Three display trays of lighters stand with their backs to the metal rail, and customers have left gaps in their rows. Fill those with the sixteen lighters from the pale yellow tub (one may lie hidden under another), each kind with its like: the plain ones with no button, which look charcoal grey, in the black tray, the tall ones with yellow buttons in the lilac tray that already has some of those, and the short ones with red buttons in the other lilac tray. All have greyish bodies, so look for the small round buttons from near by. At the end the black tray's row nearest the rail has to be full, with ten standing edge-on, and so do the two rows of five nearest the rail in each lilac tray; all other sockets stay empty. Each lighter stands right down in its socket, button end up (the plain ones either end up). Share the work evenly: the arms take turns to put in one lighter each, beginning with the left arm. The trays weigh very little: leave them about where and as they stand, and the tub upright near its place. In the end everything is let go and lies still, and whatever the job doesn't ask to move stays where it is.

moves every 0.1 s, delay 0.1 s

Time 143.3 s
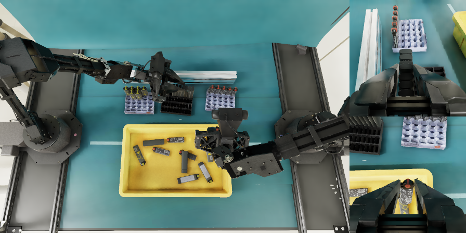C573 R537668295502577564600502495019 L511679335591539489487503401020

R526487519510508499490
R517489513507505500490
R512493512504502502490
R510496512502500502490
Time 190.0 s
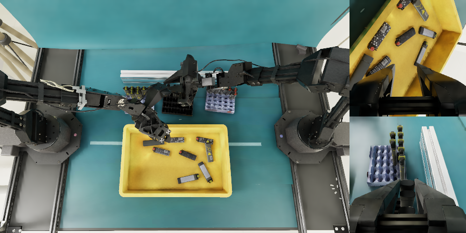C573 R492679337409541507508500600020 L496675286558574467552435445031

R496497503 L521503468496516507500
R496497502 L515501473497513506500
R496497502 L515502472498514506500
R496497502 L520501469498516507500
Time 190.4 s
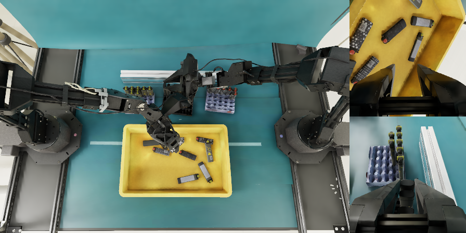C573 R492679337409541507508500600020 L503677278546578456548437439031

R497498502 L514500474499513505500
R498498501 L513500473500514506500
L518500471501516508500
L519501468502519510500
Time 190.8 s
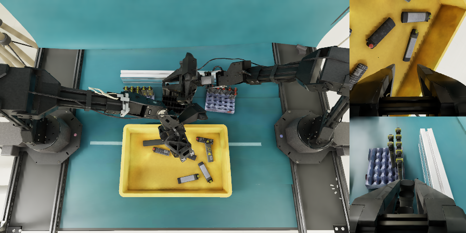C573 R491679338409540507508501600020 L509680271531581450543441431031

L517501468504519509500
L511497476503513506500
L509496480504511505500
L508496483505511505500
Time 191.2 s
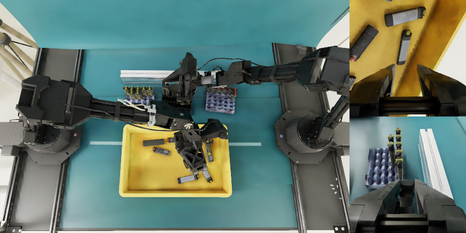C573 R491679338409540507508500600020 L516683263510586450535450421031

L508495483505511505500
L506494483506510506500
L505493485507509505500
L504492487507509504500
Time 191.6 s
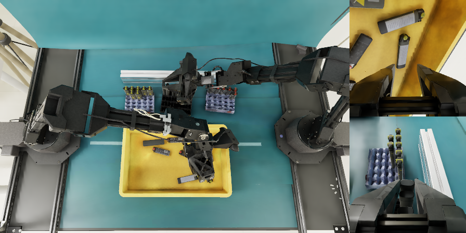C573 R491679338409540507508500600020 L518685261497590456530459414031

L502491488506507503500
L502492489509507505500
L502492489513508507500
L500492490516507507500
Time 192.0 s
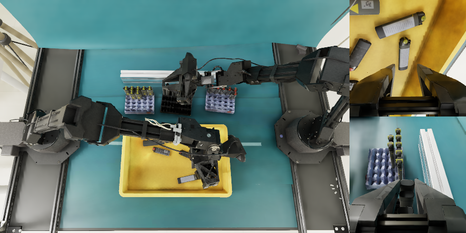C573 R491679338409540507508500600020 L520687259487594467526471408031

L498490491518506506500
L499488493511504503500
L498487493505502500500
L500486496
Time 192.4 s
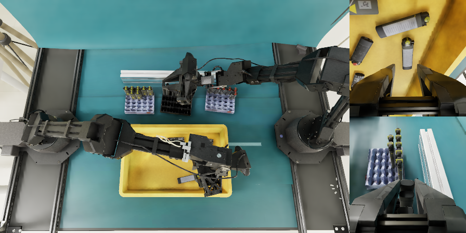C573 R491679338409540507508501600020 L520688258477596485521490403031

L500486497
L500486496
L499486496
L499486496
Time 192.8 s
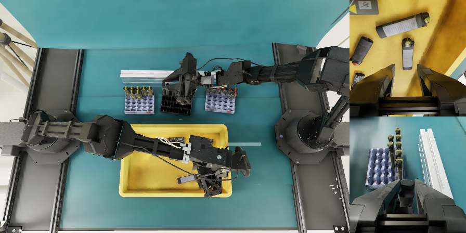C573 R491679338409540507508501600020 L520688258477596486521491403031

L500486497
L500489497
L500494497
L500496498
